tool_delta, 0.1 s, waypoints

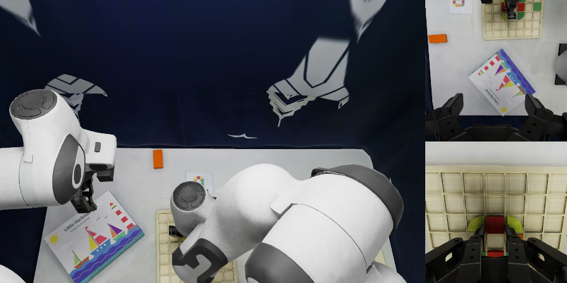R -50 1073 276, -1 100 0, 100 1 8, 24. L -267 805 315, 1 100 -3, 5 -3 -100, 85. Camera 1103, 0 88 48, 100 0 0

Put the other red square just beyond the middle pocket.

R501500499500500500516
